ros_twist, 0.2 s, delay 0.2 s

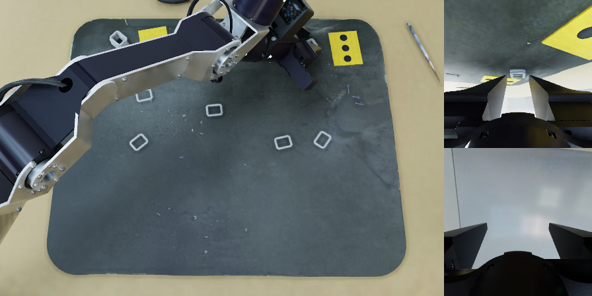R 233 -359 174, 98 -19 2, 19 97 -12, 88. L 420 -140 18, 37 -67 -65, 87 49 0, 30. Camera -7 -5 706, 35 0 -94, -1 -100 -1

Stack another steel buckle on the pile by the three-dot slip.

right_twist: {linear: {x: 0.000, y: 0.000, z: 0.000}, angular: {x: 0.00, y: 0.00, z: 0.00}}
right_gripper: {position: 0.088}
left_twist: {linear: {x: -0.027, y: 0.043, z: 0.062}, angular: {x: 0.01, y: 0.02, z: 0.04}}
left_gripper: {position: 0.031}
